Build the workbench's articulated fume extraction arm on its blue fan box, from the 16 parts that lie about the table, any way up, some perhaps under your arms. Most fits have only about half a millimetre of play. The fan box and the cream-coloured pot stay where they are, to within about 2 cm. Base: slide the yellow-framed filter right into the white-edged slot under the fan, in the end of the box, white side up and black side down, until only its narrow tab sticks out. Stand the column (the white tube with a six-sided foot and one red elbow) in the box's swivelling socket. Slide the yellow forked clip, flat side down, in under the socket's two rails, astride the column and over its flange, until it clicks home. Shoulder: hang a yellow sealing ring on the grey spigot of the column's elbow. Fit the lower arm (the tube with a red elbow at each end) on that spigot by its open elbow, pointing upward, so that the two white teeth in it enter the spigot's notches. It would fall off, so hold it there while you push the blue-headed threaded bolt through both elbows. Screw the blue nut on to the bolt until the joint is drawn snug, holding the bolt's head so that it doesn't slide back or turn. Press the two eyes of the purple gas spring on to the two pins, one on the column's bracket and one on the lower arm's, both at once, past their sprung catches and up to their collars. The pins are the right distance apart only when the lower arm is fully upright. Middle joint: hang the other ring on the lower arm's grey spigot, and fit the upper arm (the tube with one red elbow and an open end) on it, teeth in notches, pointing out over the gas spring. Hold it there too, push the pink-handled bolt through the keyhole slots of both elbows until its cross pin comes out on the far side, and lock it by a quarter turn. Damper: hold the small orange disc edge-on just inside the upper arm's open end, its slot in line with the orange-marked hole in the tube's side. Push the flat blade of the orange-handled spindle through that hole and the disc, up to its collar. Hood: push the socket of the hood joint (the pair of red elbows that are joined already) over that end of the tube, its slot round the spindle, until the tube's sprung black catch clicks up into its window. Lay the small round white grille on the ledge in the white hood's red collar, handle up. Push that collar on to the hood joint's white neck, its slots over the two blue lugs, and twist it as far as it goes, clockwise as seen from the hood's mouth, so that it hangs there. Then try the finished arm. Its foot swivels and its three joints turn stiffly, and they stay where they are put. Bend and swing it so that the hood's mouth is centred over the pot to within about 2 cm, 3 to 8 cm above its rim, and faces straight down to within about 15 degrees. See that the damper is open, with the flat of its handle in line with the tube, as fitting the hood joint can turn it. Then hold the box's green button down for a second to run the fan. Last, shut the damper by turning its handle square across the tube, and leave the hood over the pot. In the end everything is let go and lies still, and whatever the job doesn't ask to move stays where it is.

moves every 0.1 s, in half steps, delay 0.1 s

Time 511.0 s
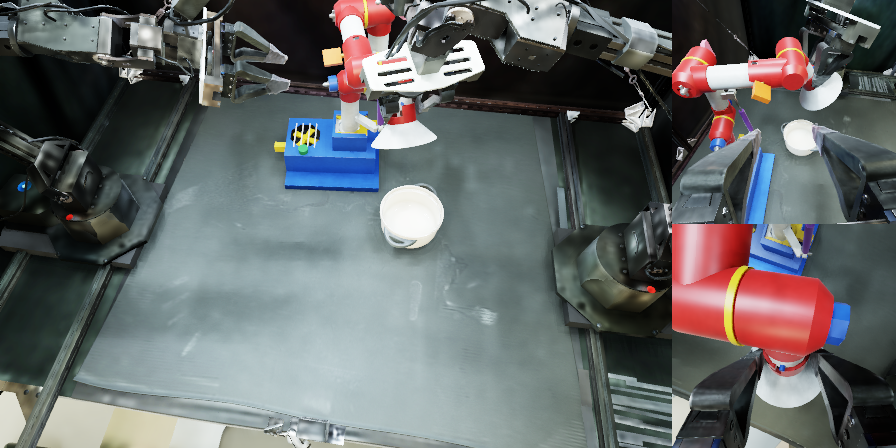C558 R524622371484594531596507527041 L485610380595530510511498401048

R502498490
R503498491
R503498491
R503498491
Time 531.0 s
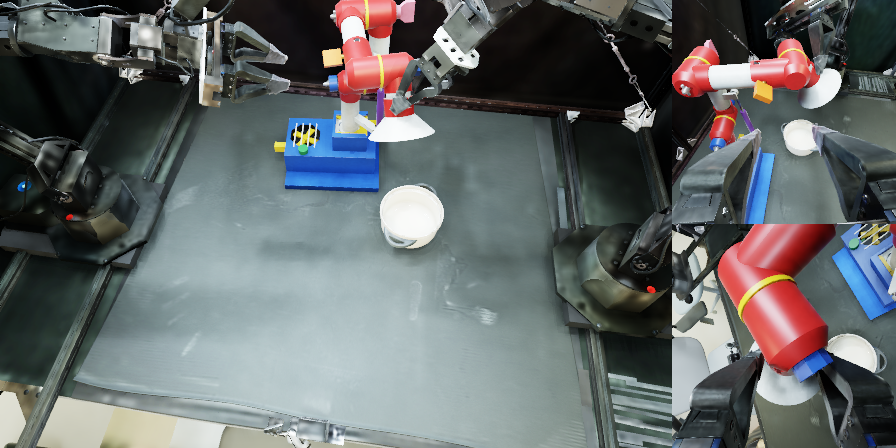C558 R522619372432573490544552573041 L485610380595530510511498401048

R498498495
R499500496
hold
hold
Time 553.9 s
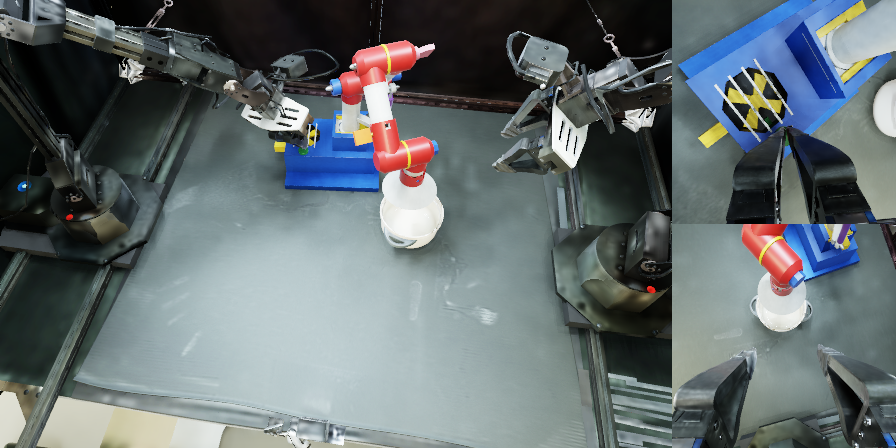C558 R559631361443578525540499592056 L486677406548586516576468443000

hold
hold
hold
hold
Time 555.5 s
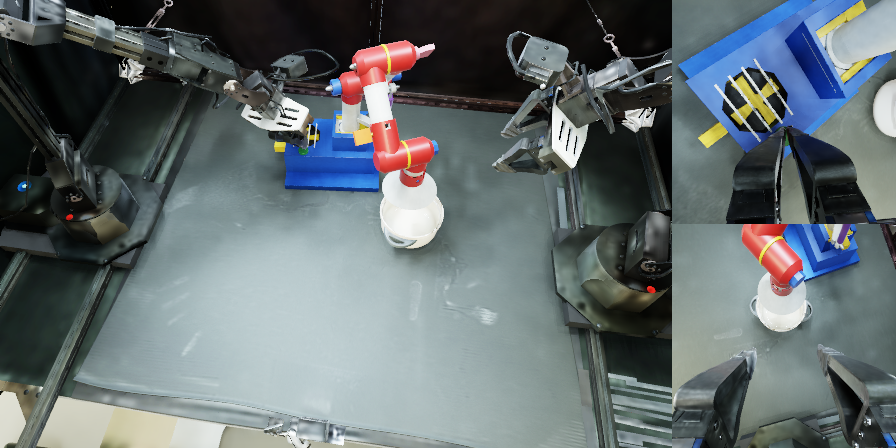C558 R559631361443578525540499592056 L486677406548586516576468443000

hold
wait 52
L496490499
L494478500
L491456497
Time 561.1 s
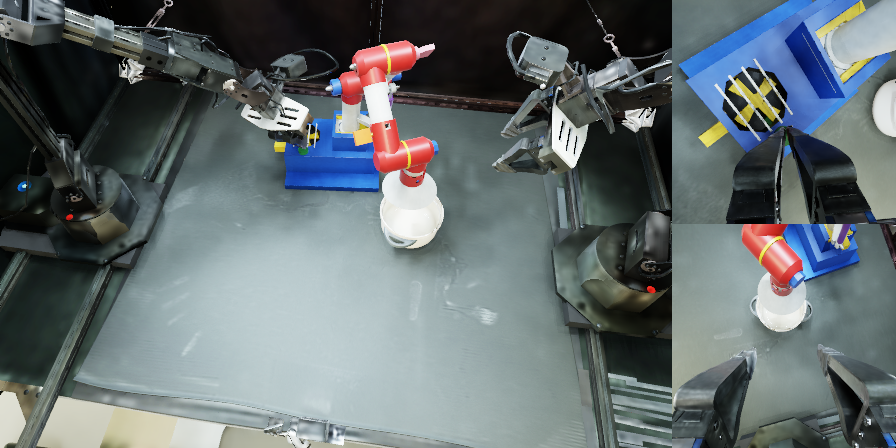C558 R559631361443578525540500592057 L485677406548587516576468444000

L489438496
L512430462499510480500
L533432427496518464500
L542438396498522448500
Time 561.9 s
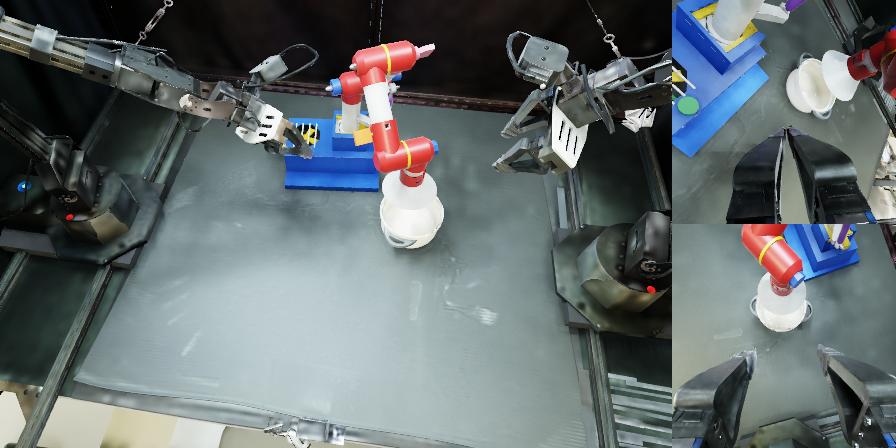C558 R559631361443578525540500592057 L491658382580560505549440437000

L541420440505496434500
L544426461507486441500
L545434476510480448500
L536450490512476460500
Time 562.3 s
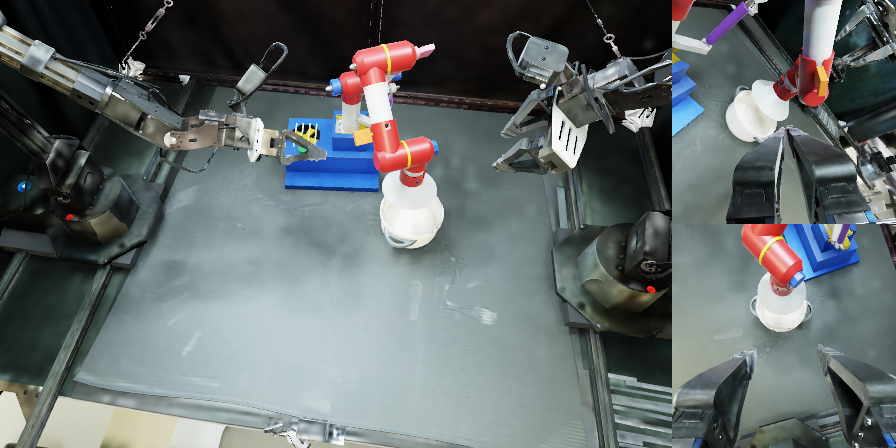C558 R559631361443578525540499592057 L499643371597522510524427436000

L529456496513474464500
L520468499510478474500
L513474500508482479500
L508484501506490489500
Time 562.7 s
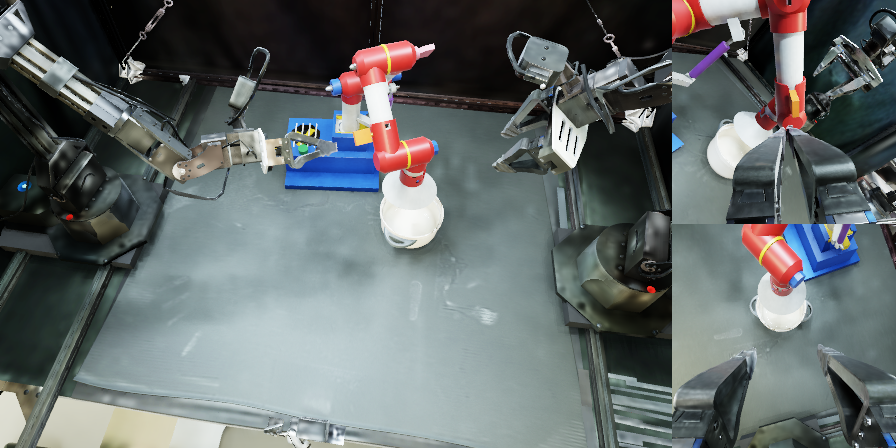C558 R559631361443578525540499592057 L502638371597506523520427435000

L506488500504496495500
L507492498
L505494498
L505492498
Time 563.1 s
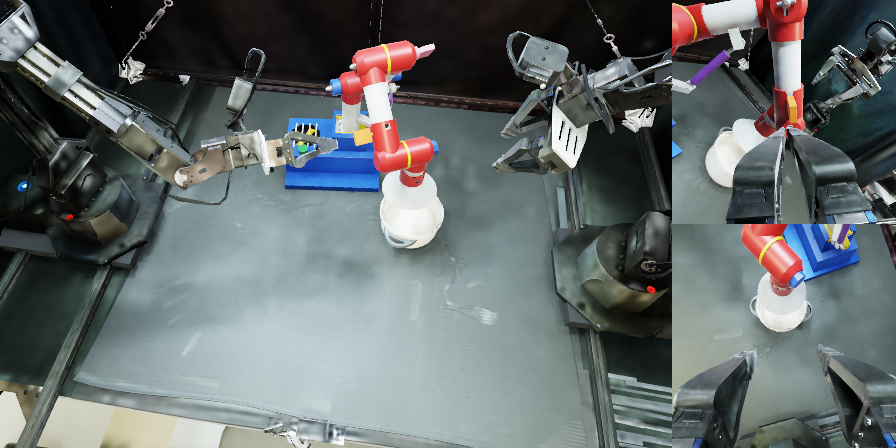C558 R559631361443578525540499592057 L502637371596503526520427435000

L506494496
L505496498
L503498497
hold
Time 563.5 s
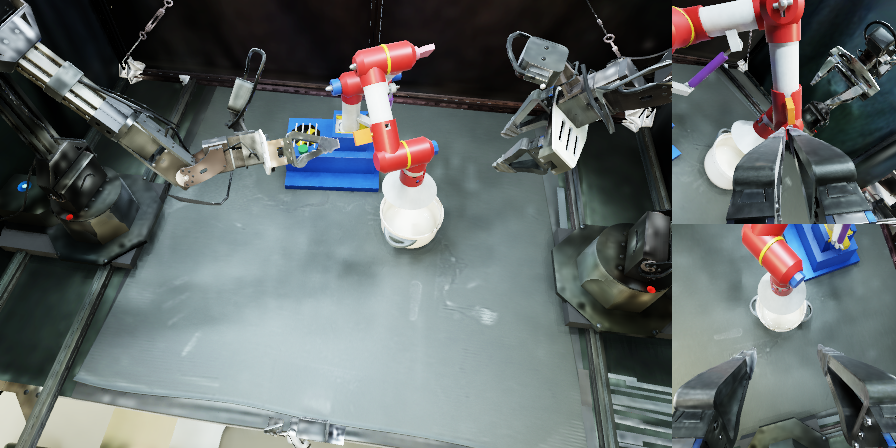C558 R559631361443578525540500592057 L502637371596503526520427434000

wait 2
L513496500500498500526
L525494503500496500526
L530496505499496502518
L528498506499496502500
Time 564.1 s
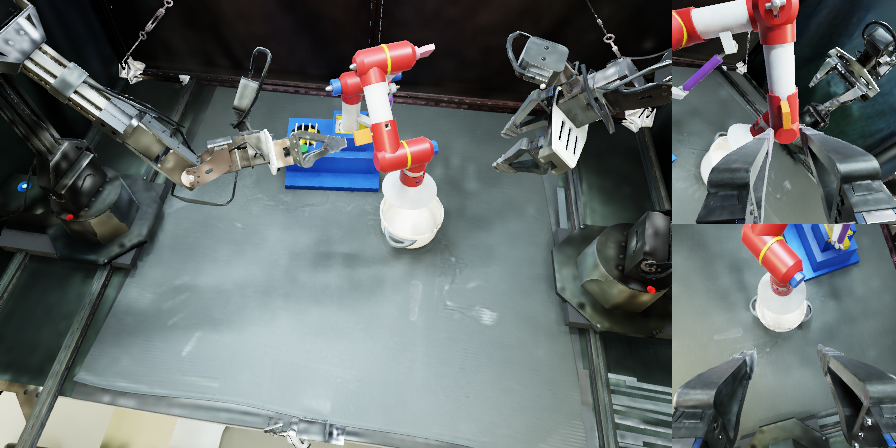C558 R559631361443578525540500592057 L505636370596502527520428434025

L518502509
L515502512
L515502512
L513502511
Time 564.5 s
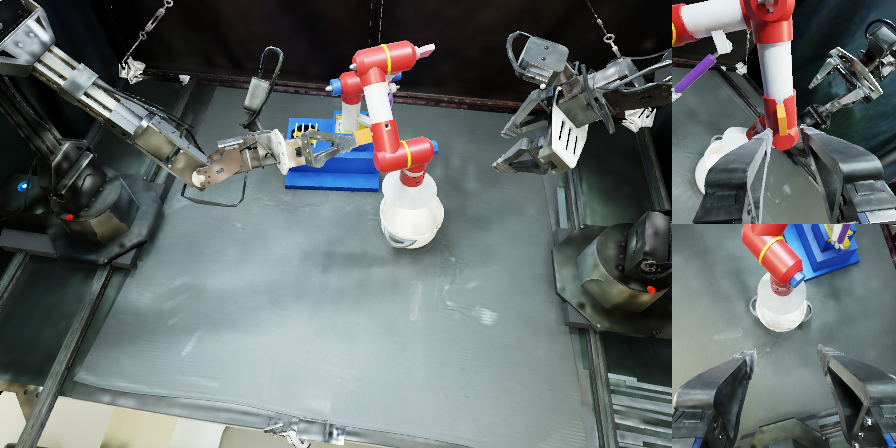C558 R559631361443578525540500592057 L509635370596502528521428434026

L511502510
L512500509
L513498511
L512500509
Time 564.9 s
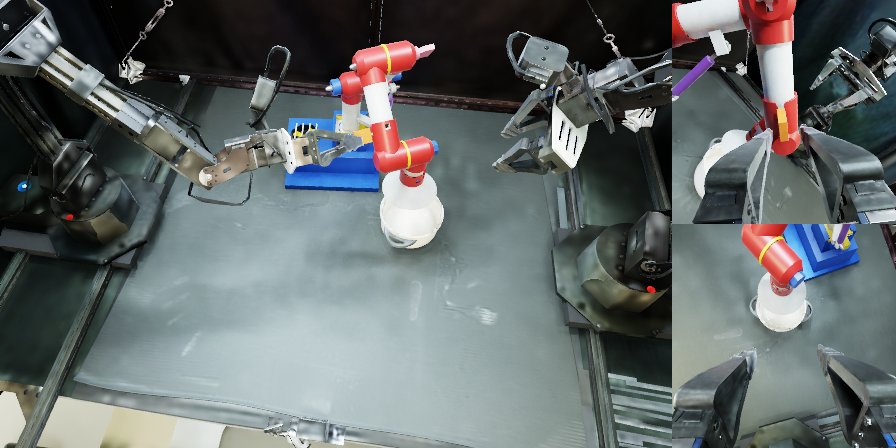C558 R559631361443578525540500592057 L511636371596502528521428433026

L509500512
L507500509
L505500508
L502500507
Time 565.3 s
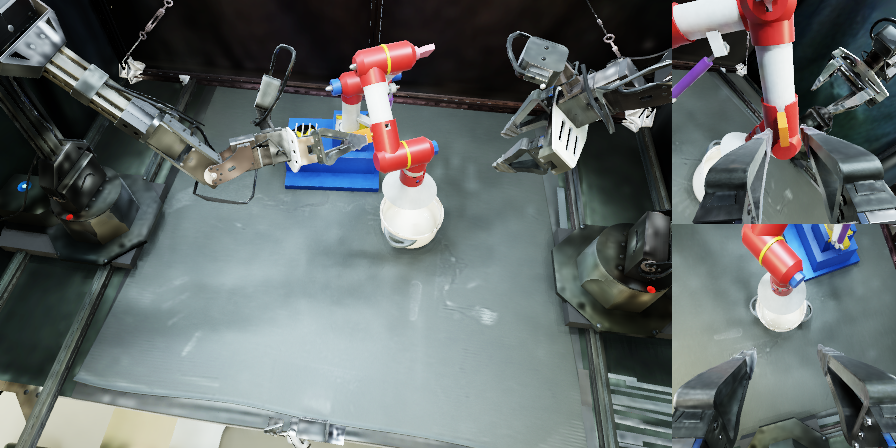C558 R559631361443578525540500592057 L512636371596502528521429433026

L500500506
L500500506
L501500509
L500500506
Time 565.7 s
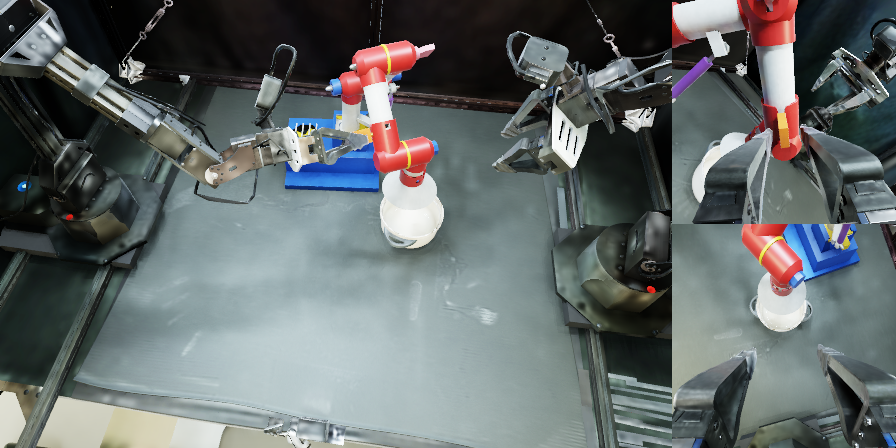C558 R559631361443578525540500592057 L512636372596502528521428434026

hold
hold
hold
L500498500498500499474
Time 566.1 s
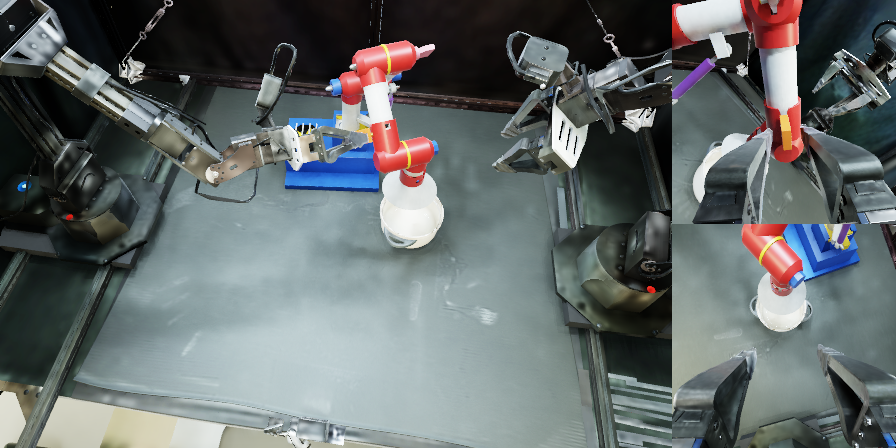C558 R559631361443578525540500592057 L513636372596503529522428434026

L500498500498500499474
L500500500500500500488
L500500500500500500494
L500498500500500500494
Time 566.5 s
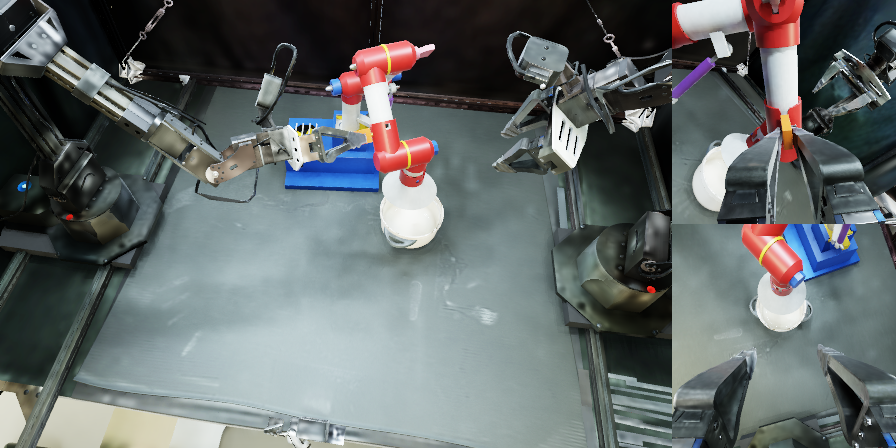C558 R559631361443578525540500592057 L513636372596503528522428434007

L500498500500500500494
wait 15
L500498500525500507494
L500500500550500514494
L500500500562500518494
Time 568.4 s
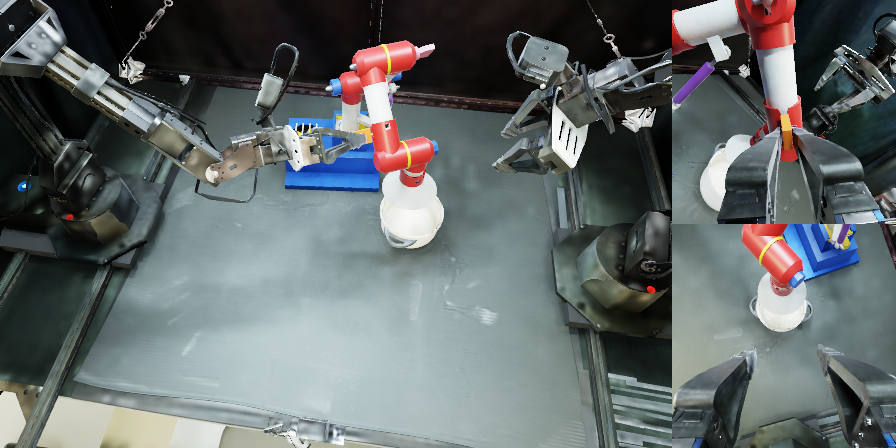C558 R559631361443578525540500592057 L512636372596503529525440424007

L500498500563502519494
L502498501563502519494
L501498498563502519494
L503496499563502519494
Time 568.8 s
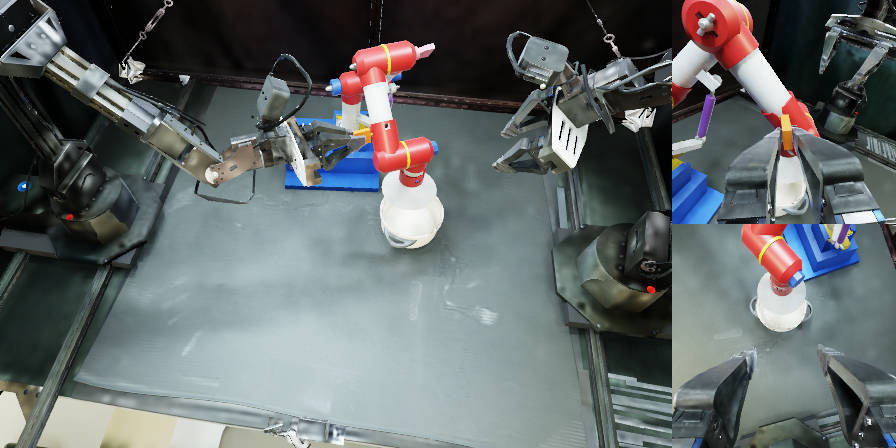C558 R559631361443578525540500592057 L512636373596504529529481406007

L501498498562502518494
L501498496562502516494
L503498497564502517494
L503500497564502517494
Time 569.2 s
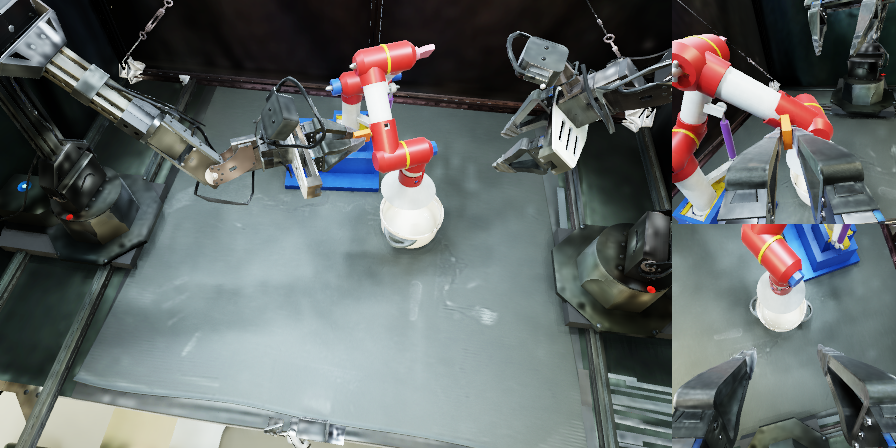C558 R559631361443578525540500592057 L512636373596504529527519406007

L503498499564502517494
L503498497563502519494
L503498497563500519494
L503500497539500510494
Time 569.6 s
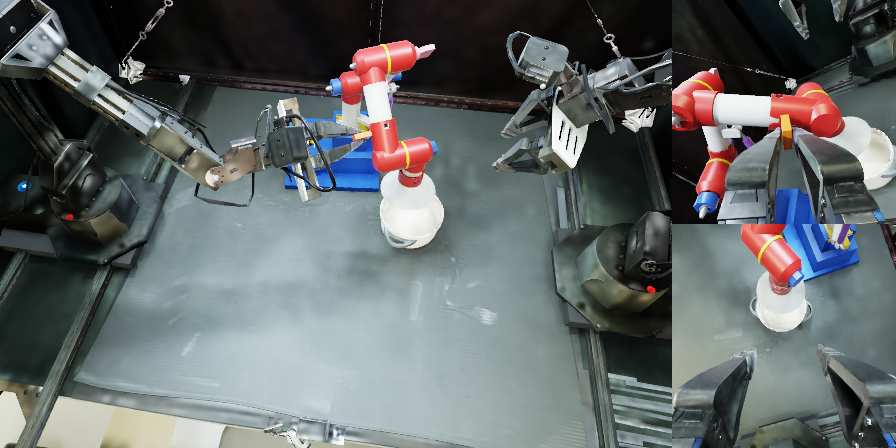C558 R559631361443578525540500592057 L512636374596504529521561423007

L503500497512500502494
L503500497
L503500497
L503498497
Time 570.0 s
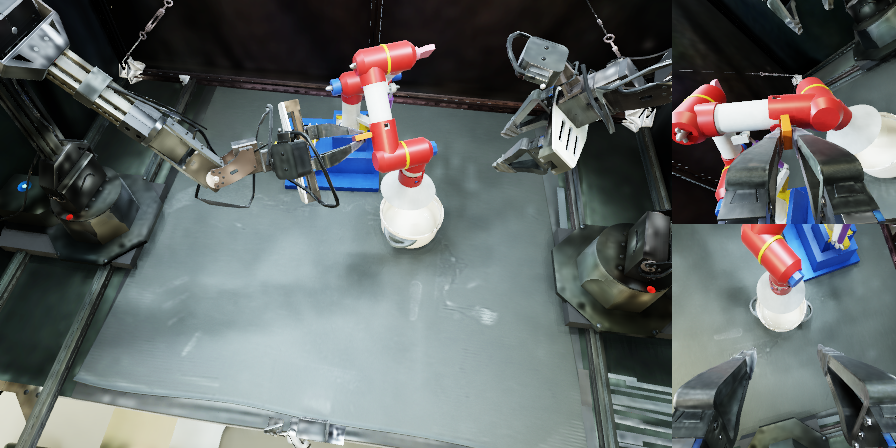C558 R559631361443578525540500592057 L512636374596504529519570431007

L503498497
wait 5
L499500497500500500520
L499500497500500500520
L499502497500500500514
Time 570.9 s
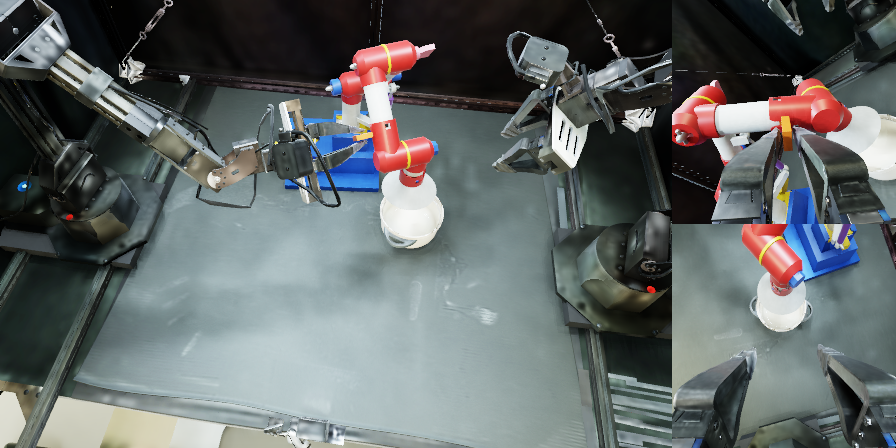C558 R559631361443578525540500592057 L512636373596503529519569431018

hold
L499504502
L499504502
L499504502
L499504502
L499504502
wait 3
L484500496
L469500491
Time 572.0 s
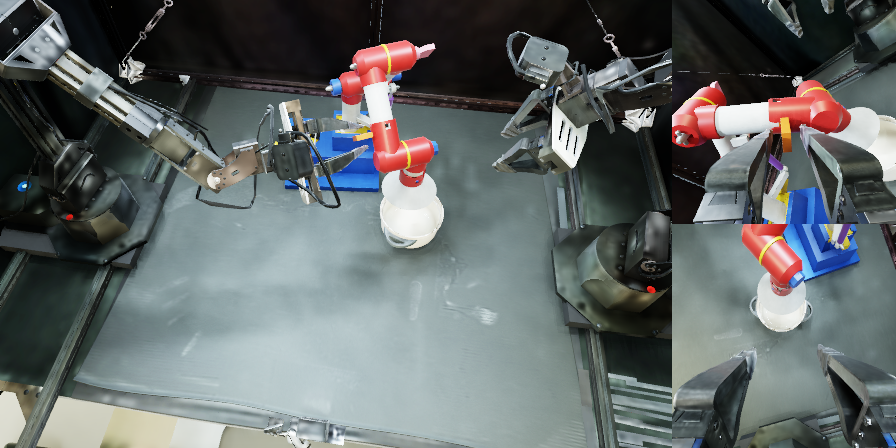C558 R559631361443578525540500592057 L512636373596503529519569430025

L452496485
L444494480
L460478464490514492500
L480462450479528488500
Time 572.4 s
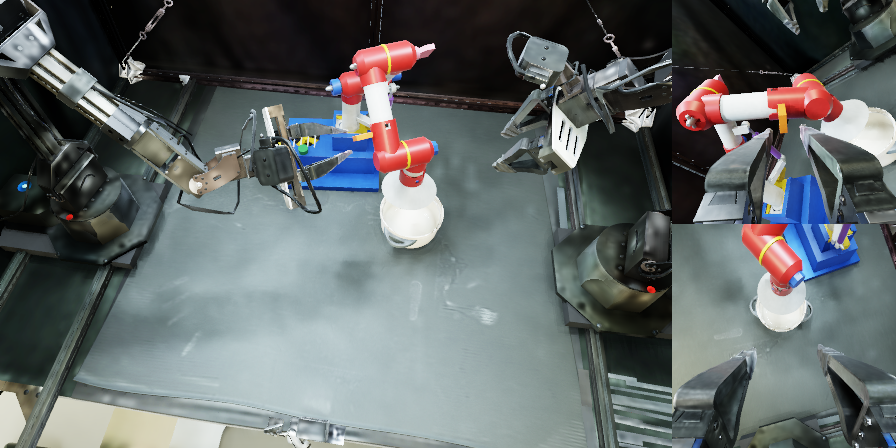C558 R559631361443578525540500592057 L505635369596503527518567428025

L495446437469540487500
L502440430464546489500
L499440434461548496500
L493440438461548501500
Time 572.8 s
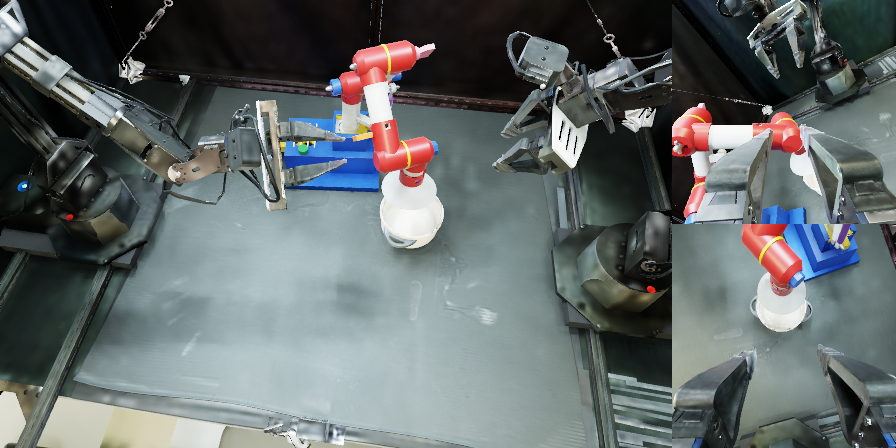C558 R559631361443578525540500592057 L505627358600500504503549413025

L484446451467542509500
L477456468471534515500
L472466494478520520500
L472476513483510524500
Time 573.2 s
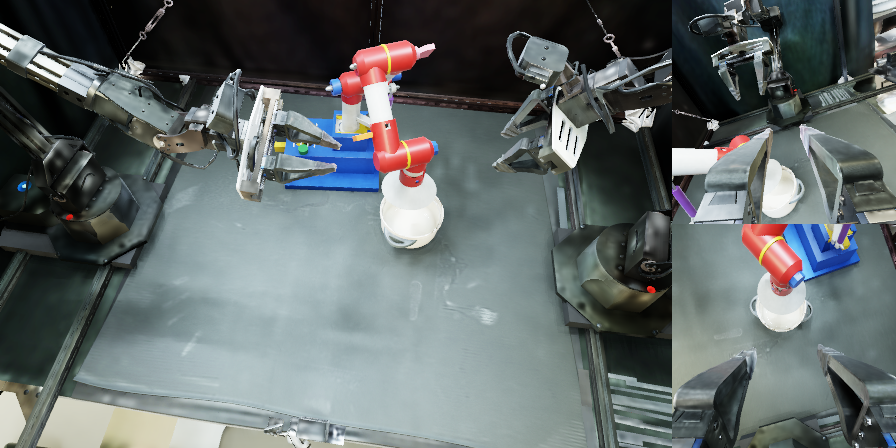C558 R559631361443578525540500592057 L501620349598505479478524406025

L467474550484492526500
L466472583486476527500
L460468605487464525500
L456468610485460522500
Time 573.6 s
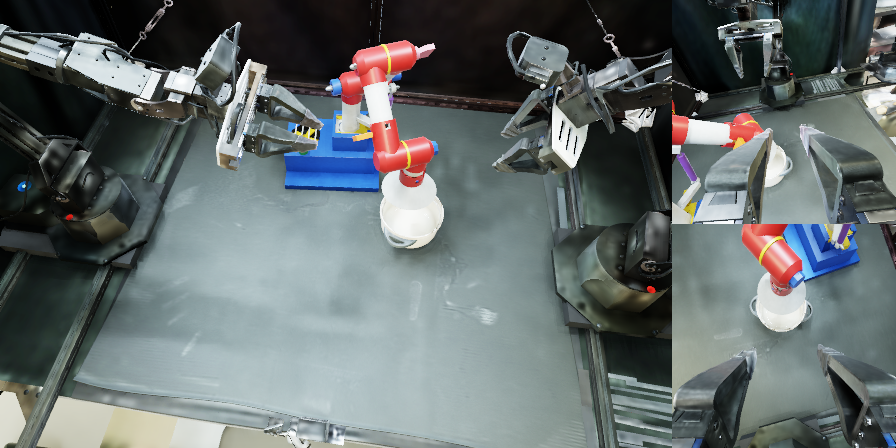C558 R559631361443578525540500592057 L495617358597520483481509402025

L458470599488460515500
L462474586495464509500
L472476566502472505500
L478478556501478503500
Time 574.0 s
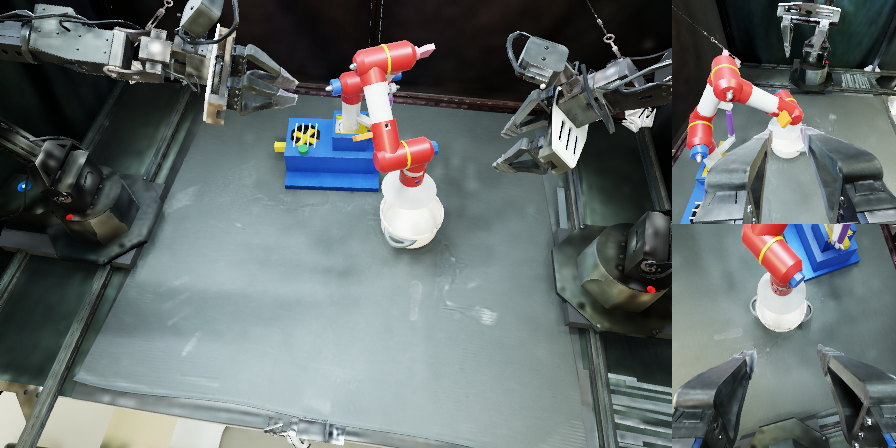C558 R559631361443578525540500592057 L487613375596529503503498400025

L490484533502488501500
L498488516503494499500
L502492505
L504494501
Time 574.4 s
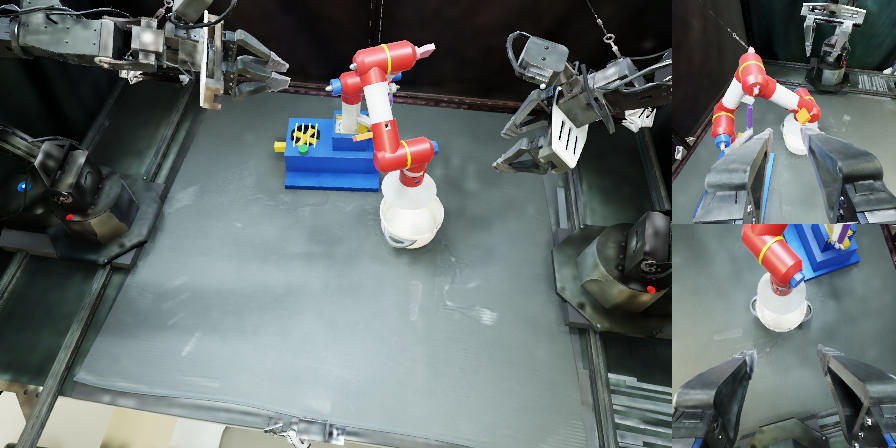C558 R559631361443578525540500592057 L485611380595530510511498401025

L502494501
L502496501
L502496501
hold
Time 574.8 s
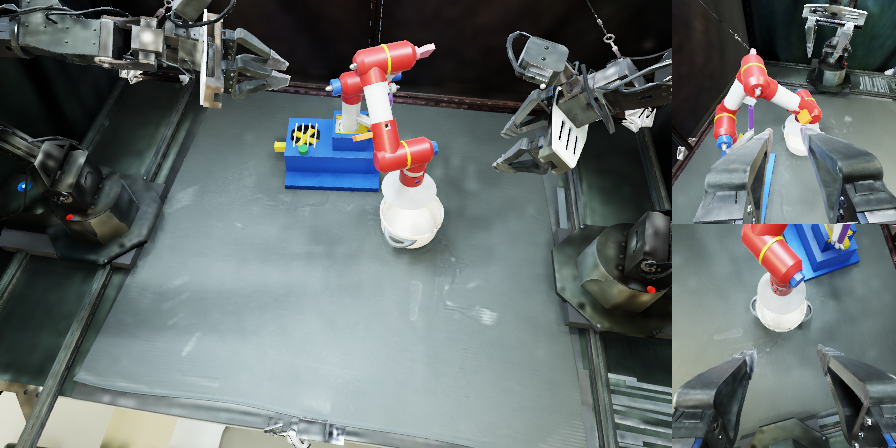C558 R559631361443578525540500592057 L485611380595530510511498401025

hold
hold
hold
hold
L509520512503498503475
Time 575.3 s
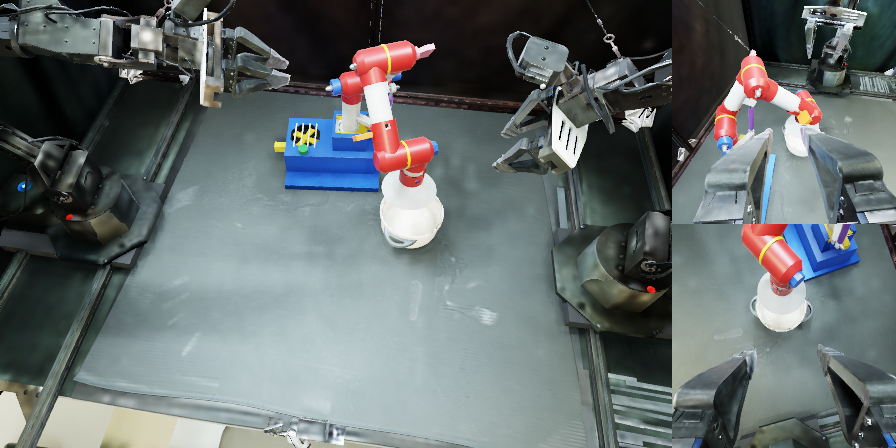C558 R559631361443578525540500592057 L485610380595529510511499401025

L515538524506498506475
L518570545509496510488
L516594561510494512500
L511612570510494514500
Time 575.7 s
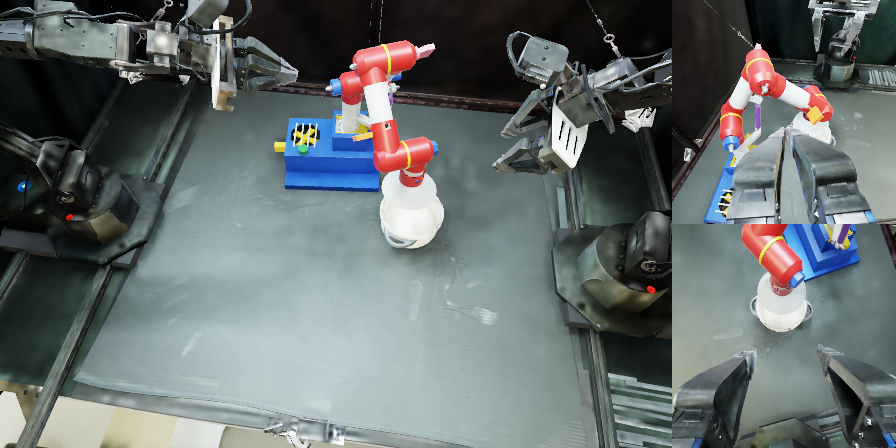C558 R559631361443578525540500592057 L488617385594531513512504401000

L504620572510494514500
L493622572508496513500
L484622573505494515500
L471618568503494514500
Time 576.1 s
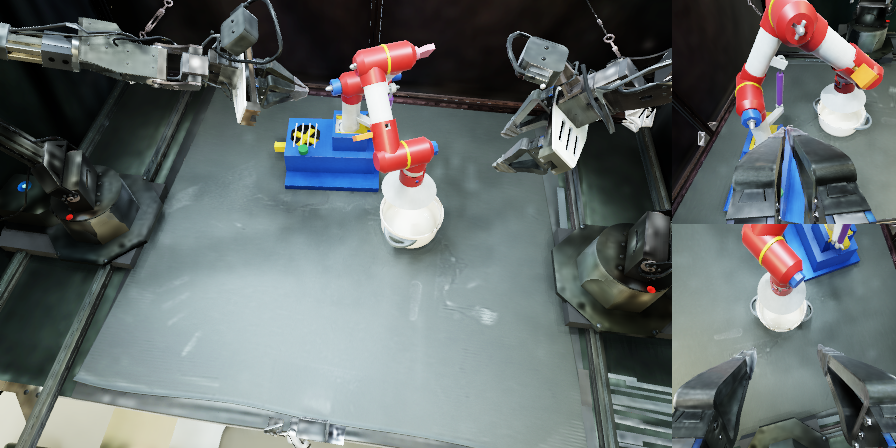C558 R559631361443578525540500592057 L490636398591537517514512402000

L463620565500494513500
L451618559498492512500
L444618554496494511500
L435612544492492510500
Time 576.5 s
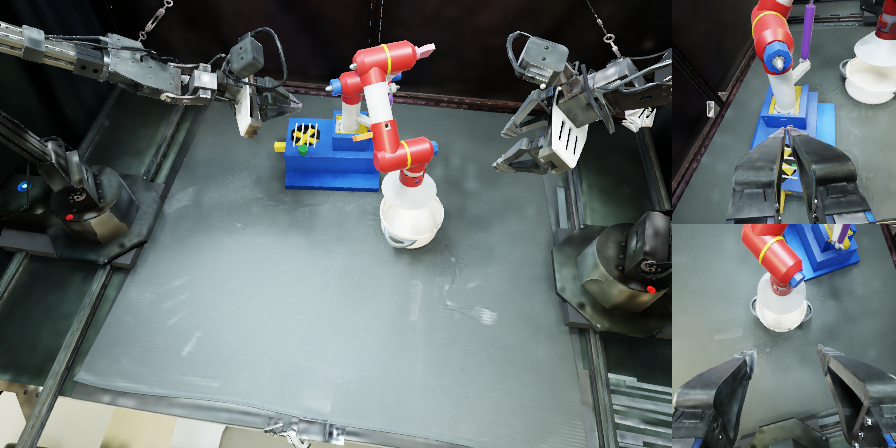C558 R559631361443578525540500592057 L483658411587544521516515402000

L427606537490492509500
L425594526489492507500
L426586516488492504500
L425576507485492501500
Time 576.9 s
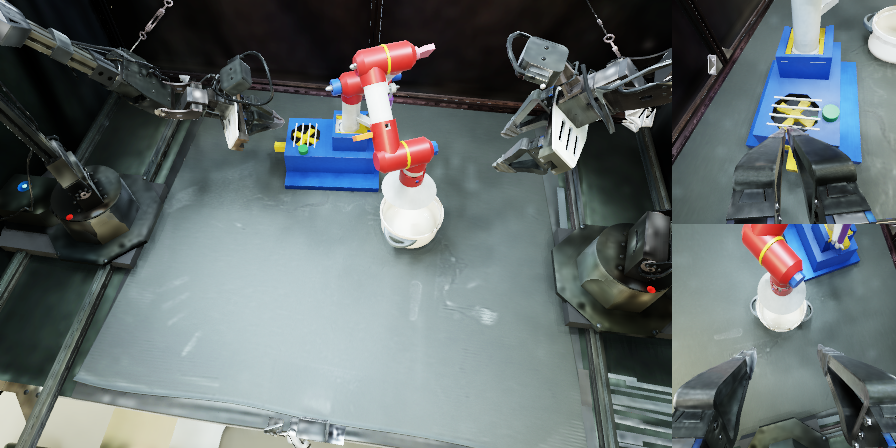C558 R559631361443578525540500592057 L473673417585548523519512403000

L422568499483490500500
L431556492485490499500
L441548487486490497500
L476536485490494498500
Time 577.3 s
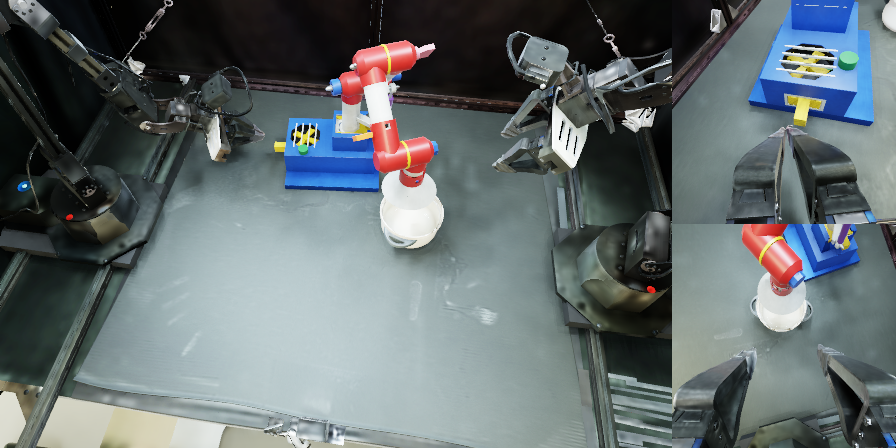C558 R559631361443578525540500592057 L462683419584549523524505403000

L500528487494496500500
L516522485
L520516486
L512508491
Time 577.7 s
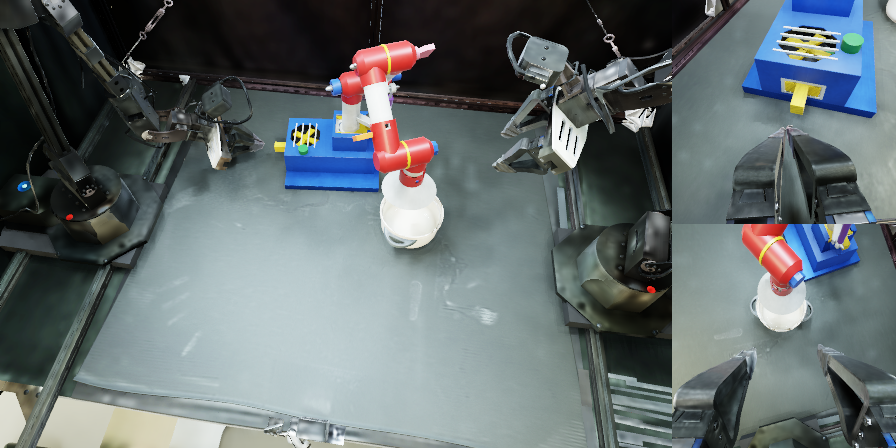C558 R559631361443578525540500592057 L463688418584550523526502403000

L503504492
L498502495
L496500494
L494500494
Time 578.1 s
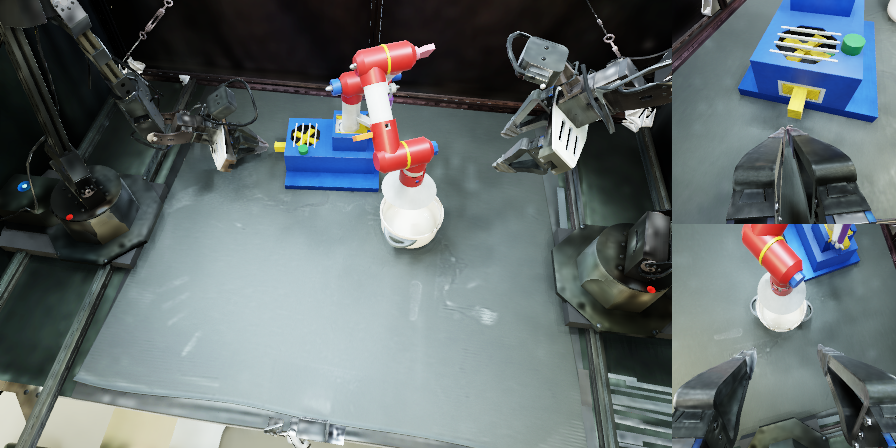C558 R559631361443578525540500592057 L464689417584550523526502403000

L496500494
L496500494
L496500494
L496500494
L497500497
hold
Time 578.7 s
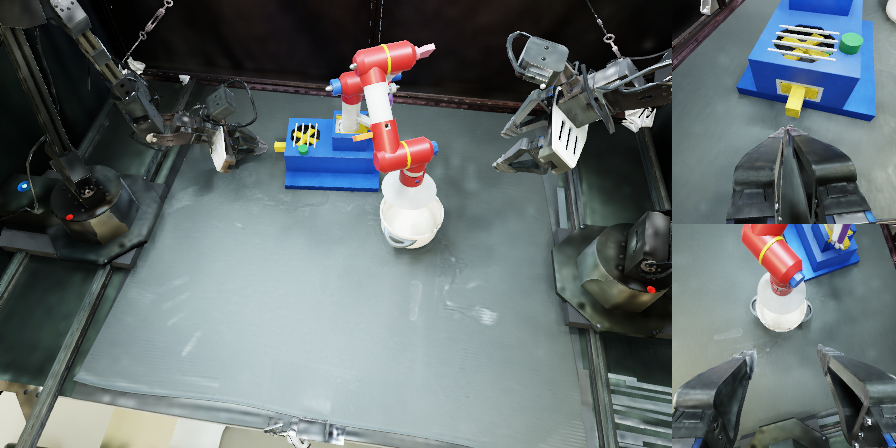C558 R559631361443578525540500592057 L464689417584550523526501403000

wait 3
L504500499
L511498498
L511498498
L513498498
L516496504
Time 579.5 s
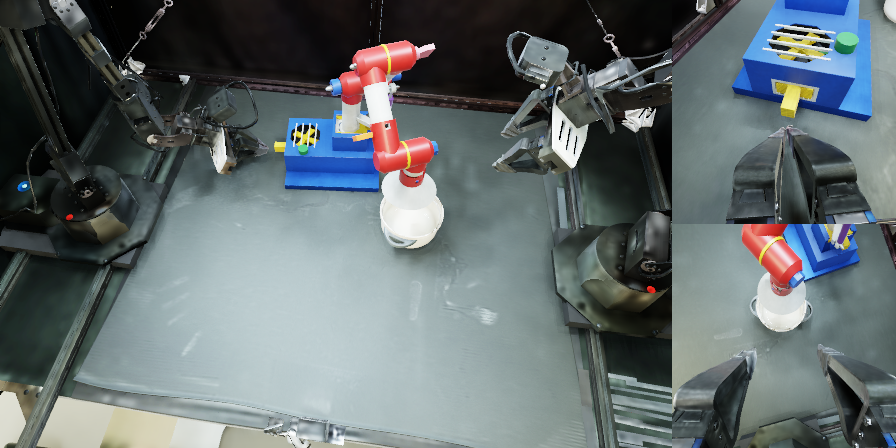C558 R559631361443578525540500592057 L465689416583550523526501403000

L515496501
L512496502
L513496505
L513496505
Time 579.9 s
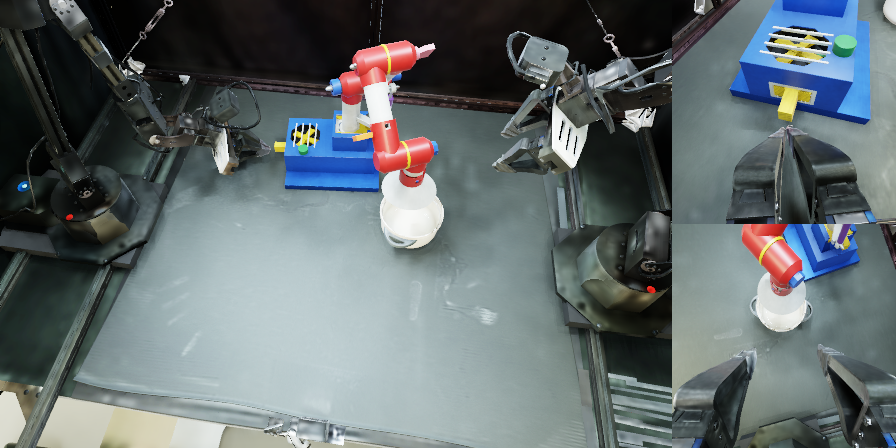C558 R559631361443578525540500592057 L466689415583550523526501403000

L513496505
L513496505
L513498505
L511498504
